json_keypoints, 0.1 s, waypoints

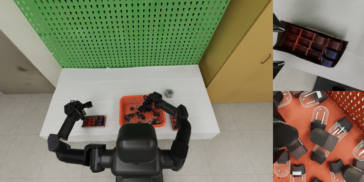R 503 -84 95, -2 8 -100, 65 75 5, 36. L 383 498 175, -12 -13 -98, -93 -34 16, 55. Camera -89 -21 1403, 53 3 -85, 1 -100 -2
{"right": {"points": [505.3, -94.0, 214.3, 484.5, -105.0, 93.3, 521.3, -62.7, 96.2]}, "left": {"points": [397.5, 512.9, 292.7, 348.1, 485.0, 180.5, 417.1, 510.5, 168.6]}}

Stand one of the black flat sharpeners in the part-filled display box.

{"right": {"points": [490.9, -66.0, 224.0, 477.7, -46.2, 105.9, 492.9, -33.4, 108.1]}, "left": {"points": [409.1, 472.9, 305.9, 359.2, 429.8, 198.9, 422.1, 465.2, 181.2]}}
